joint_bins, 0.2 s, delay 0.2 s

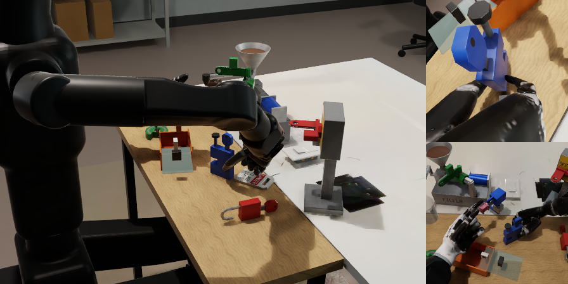R joints -82 -29 122 29 46 -22 6, 434 -47 33, -53 47 -71, 81 53 -26, 22, tips 14 90 169, 14 129 188, 6 91 124, -9 97 116, -31 110 118. L joints -23 31 -44 -30 -76 -5 42, 410 70 223, 38 -66 65, 84 -5 -54, 74, tips -14 78 165, -14 168 169, -3 111 116, 11 112 111, 34 113 109. Camera -107 -1126 768, 37 79 -48, 91 -42 0

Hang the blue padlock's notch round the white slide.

130 128 122 132 125 128 133 0 128 128 128 128 128 128 128 128 128 128 128 128 128 128 128 128 128 128 128 128 128 128 209 128 128 128 128 128 128 128 128 128 128 128 128 128 128 128
